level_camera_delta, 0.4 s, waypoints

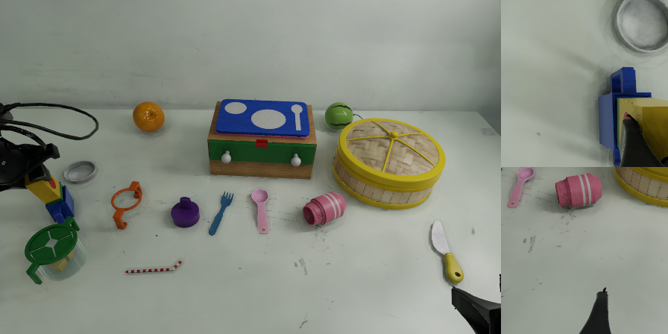R 269 350 175, -20 57 80, 97 1 24, 59. L -381 411 420, -5 86 51, 91 -17 37, 28. Camera 520, 1 67 74, 100 -1 0

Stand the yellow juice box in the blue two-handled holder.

R500500500500500500501 L500507497500501502497
